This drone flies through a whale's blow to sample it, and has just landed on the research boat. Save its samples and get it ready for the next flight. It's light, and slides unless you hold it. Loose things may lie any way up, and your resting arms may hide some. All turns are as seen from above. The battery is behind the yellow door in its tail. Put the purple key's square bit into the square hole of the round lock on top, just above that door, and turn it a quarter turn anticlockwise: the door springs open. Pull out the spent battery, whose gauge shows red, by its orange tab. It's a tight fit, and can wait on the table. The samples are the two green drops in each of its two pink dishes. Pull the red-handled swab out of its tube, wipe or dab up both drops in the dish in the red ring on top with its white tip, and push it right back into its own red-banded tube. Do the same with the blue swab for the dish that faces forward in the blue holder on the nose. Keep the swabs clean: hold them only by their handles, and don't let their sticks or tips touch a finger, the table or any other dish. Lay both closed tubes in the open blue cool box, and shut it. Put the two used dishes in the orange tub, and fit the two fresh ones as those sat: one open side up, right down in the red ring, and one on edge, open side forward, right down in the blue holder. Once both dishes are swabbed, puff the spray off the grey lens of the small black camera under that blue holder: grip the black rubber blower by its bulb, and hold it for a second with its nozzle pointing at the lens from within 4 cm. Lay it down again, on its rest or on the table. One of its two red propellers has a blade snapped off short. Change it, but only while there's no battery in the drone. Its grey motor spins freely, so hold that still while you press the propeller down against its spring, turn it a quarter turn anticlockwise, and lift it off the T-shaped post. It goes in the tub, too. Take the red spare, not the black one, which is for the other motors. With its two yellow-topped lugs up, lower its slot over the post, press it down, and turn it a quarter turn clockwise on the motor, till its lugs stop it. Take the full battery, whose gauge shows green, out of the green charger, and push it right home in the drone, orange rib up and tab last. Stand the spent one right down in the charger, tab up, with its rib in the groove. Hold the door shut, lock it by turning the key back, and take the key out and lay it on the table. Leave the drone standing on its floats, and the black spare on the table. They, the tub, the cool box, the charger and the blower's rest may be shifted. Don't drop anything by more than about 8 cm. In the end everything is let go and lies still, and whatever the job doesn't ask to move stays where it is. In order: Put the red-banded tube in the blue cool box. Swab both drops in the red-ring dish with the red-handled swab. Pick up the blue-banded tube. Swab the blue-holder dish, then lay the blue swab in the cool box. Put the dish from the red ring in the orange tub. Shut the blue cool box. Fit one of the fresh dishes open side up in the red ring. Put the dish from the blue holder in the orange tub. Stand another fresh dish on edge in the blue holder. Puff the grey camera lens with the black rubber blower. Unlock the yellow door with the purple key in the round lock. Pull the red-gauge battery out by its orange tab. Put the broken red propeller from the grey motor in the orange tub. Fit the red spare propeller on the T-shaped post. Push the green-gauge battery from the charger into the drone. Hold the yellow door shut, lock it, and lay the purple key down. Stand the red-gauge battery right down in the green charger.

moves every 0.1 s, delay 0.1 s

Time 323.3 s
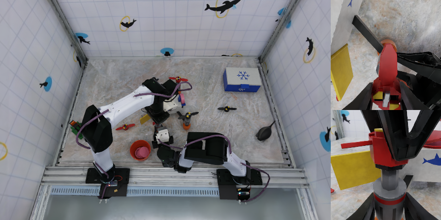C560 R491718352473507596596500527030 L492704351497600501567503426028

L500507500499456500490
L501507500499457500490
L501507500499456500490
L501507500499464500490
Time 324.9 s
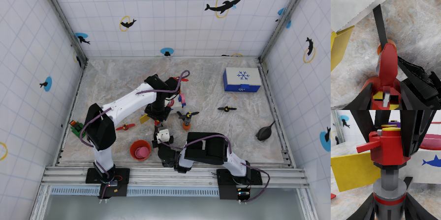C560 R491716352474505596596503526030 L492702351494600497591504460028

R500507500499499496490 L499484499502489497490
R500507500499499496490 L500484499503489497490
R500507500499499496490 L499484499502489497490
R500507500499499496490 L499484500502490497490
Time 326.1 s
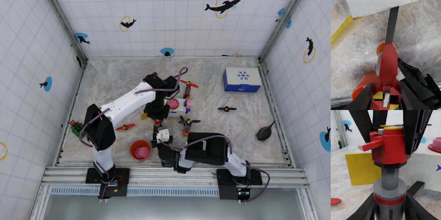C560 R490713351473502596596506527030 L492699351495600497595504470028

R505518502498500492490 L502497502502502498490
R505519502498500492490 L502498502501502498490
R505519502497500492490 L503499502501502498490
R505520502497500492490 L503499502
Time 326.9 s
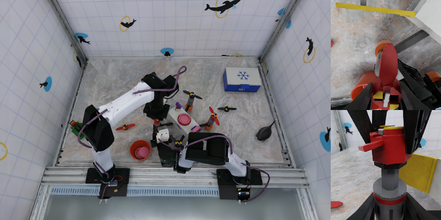C560 R490712351473502596596507527030 L492698351496600498596503471028

R505522502497500492490 L502502502
R505522502497500492490 L501502502
R505522502497500492490 L501502502
R505522502497500491490 L501502502
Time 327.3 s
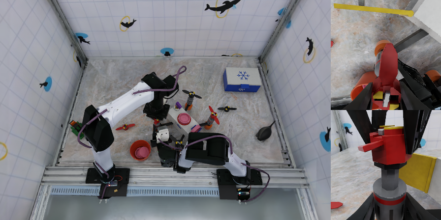C560 R490712351473502596596507527030 L492698351496600498595503470028

R505522502497500492490 L501502501
R505522502497500492490 L501501501
R505522502497500492490 L501502501
R505522502497500492490 L501501501
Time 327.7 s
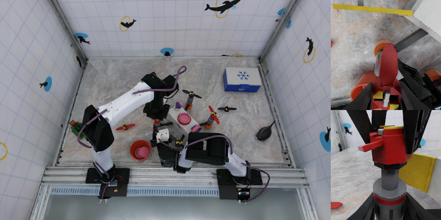C560 R490712351473502596596507526030 L492698351496600498595503470028

R505522502497499492490
R504522502497499492490
R504522502497499492490
R504522501497499492490
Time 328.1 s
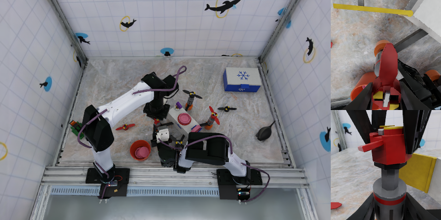C560 R490712351474502597596507526030 L492698351497600498595503469028

R504522501497499492490
R504522501497499492490
R503522501497499492490
R503522501497499492490
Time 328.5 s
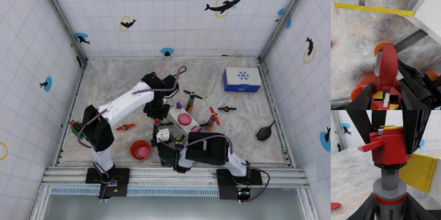C560 R490712352474502597596507526030 L492698351497600498595502469028

R503522501497499492490
R503522501497499492490
R503522501497499492490 L499504500
R503522501497499492490 L499508500
R503522501497499492490 L499511500
R503522501497499492490 L499514500
R502521500497498492490 L498516499
R502519499498498493490 L498517499
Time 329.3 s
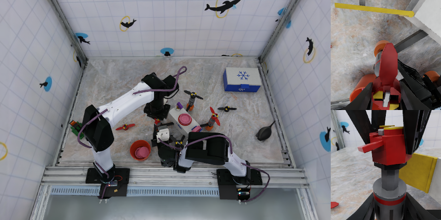C560 R491713352475503597597506525030 L492699351497600499595502469028

R501515499498498493490 L497516498
R500511499499497494490 L497516498
R499508498499497495490 L496514497
R498506498499497496490 L495511496
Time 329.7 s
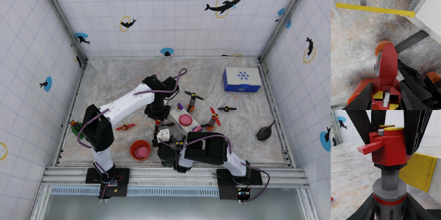C560 R492716352476505597597503524030 L493702352499600499595501469028

R496504498500497497490 L494509496499500503490
R496503497500497498490 L494511496499501503490
R496503497500497498490 L494513496499503503490
R496503498500497498490 L494515496499504503490
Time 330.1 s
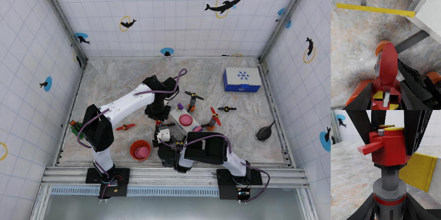C560 R492716352476505597597502524030 L493702352499600499595501469028

R496501498500497498490 L494517496499505504490
R495500497500497499490 L493516496499505504490
R495500497500497499490 L493515496498505504490
R495499497500497500490 L493514496498504504490
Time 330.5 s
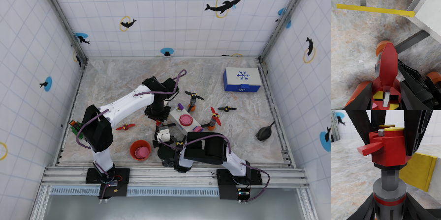C560 R493717353477506597597501523030 L494703352500600500595500468028

R495498497500497500490 L493514496498504505490
R495498497 L493514496498504505490
R495498498 L493514496498504505490
R495497498 L493512496498504505490
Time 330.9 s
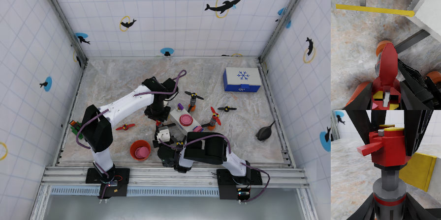C560 R493718353477507597597499523030 L494704352501600500594499467028

R495497498 L493511496498503505490
R495497498 L493511496498502505490
R496497499 L493511496497501506490
R496497500 L493511496497500506490
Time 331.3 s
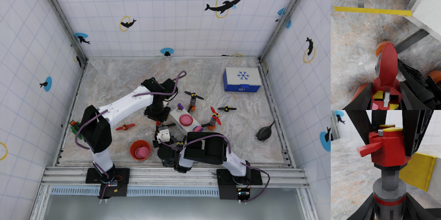C560 R493718353477507597597499523030 L494704352502600501594499465028

R496497499 L494511496497500505490
R496497499 L494510497497499505490
R496497499 L494510497497500505490
R497497500 L494510497497499505490
R497497500 L494509497497499505490
R497497500 L495508497497499504490
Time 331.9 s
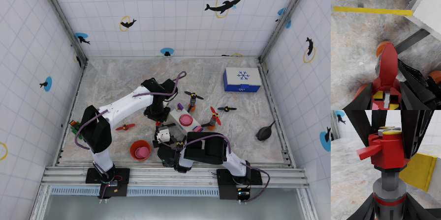C560 R493718353476507597597499524030 L493704352501600501593499464028

R498497500 L496508497497500504490
R498497499 L496508497497500504490
R498497499 L496507497497500503490
R498497500 L496507497497500503490
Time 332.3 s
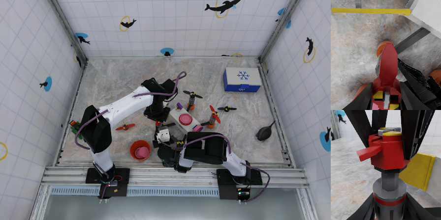C560 R492718353476507597597499524030 L493704352501600501593500464028

R498497500 L496508497497500503490
R498497500 L497508497497500503490
R498497500 L497508497497500503490
R499497500 L497507497497500503490
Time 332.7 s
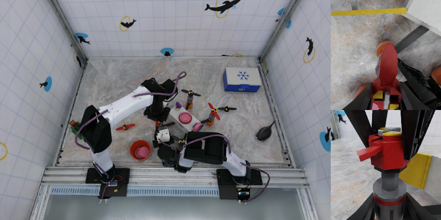C560 R492718353476507597597499524030 L493704352501600501593500464028

R499497500 L497507497497500503490
R499497500 L497507497497500503490
R499497500 L497507497497500503490
R499497500 L496507497497500503490
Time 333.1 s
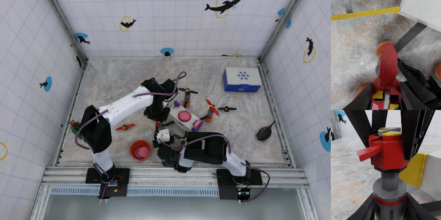C560 R492718353476507597597499524030 L493704352501600501593500464028

R499497500 L496508497497500503490
R499497500 L497507497497500503490
R499497500 L497507497497500503490
R499497500 L497507497497500503490
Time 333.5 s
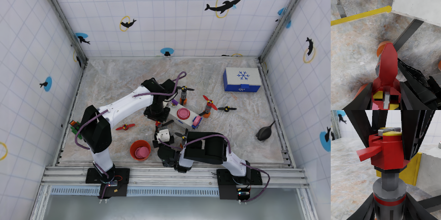C560 R492718353476507597597499525030 L493704352500600501593500464028

R499497500 L497507497497500503490
R499497500 L497507497497500503490
R499497500 L497507497497500503490
R499497500 L497507497497500503490
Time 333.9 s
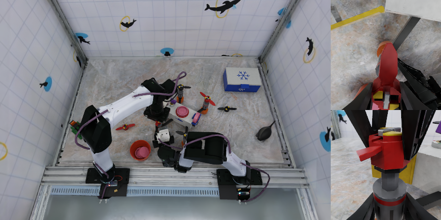C560 R492718353475507597597499525030 L493704352500600501593500464028

R499497500 L497507497497500503490
R499497500 L497507497497499503490
R499497500 L497507497497500503490
R499497500 L497507497497500503490
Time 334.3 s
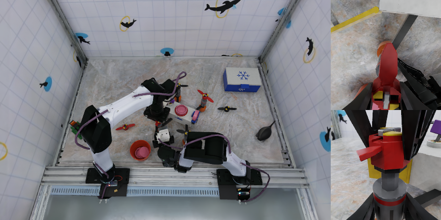C560 R492718353475507597597499525030 L493704352500600501593500465028

R499497500 L497508497497500503490
R499497500 L498507497497500503490
R499497500 L497508497497500503490
R500497500 L498507497497500503490
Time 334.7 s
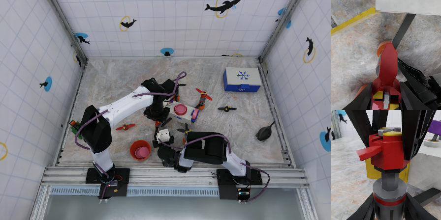C560 R492718353475507597597498525030 L493704352500600501593500465028

R500497500 L498507497497500503490
R500497500 L498507497497500503490
R500497500 L498507497497500503490
R500497500 L498507497497500503490
R500497500 L498507497497499503490
R500497500 L498507497497492502490
R500497500 L498507497497484502490
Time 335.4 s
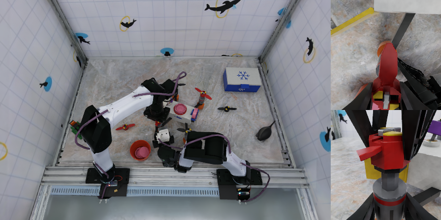C560 R492718353475507597597498525030 L493704352500600501594500465028

R500497500 L498507497497477502490
R500497500 L498507497497473502490
R500497500 L498507497497471502490
R500497500 L498507497497470502490
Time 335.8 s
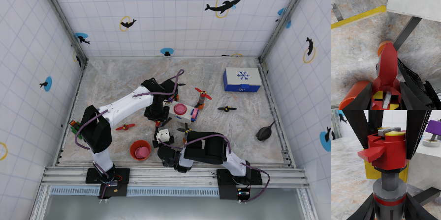C560 R492718353475507597597498525030 L492704352500600501598501482028

R500497500 L498507497497469502490
R500497500 L498507498497469501490
R500497500 L498507498497469501490
R500497500 L499507497497469501490
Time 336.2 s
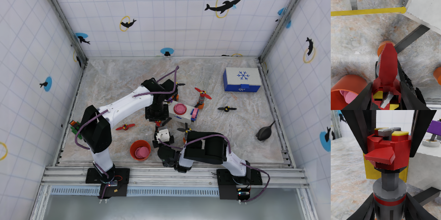C560 R492718353475507597597498525030 L492704352500600501599500511028

R500497500 L499507497497468501490
R500497500 L499507497497468501490
R500497500 L499507497497468501490
R500497500 L500507497497468501490
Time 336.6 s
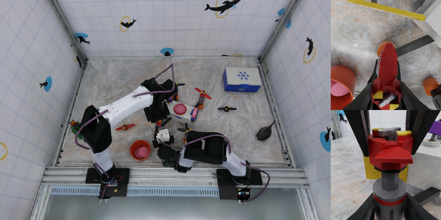C560 R492718353475507597597498525030 L492704352500600500593500537028

R500497500 L500507497497468501490
R500498500 L500507497497469500490
R500498500 L500507497497469500490
R500498500 L500507497497469500490
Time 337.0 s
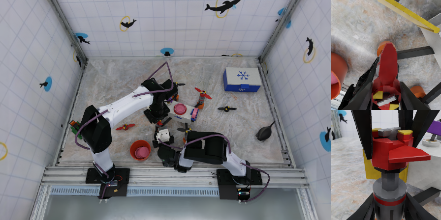C560 R492718353475507597597498525030 L492704352500600500581500558028

R500498500 L500507497497468500490
R500498500 L500507497497468500490
R500498500 L500508497497468500490
R500498500 L500507497497468500490
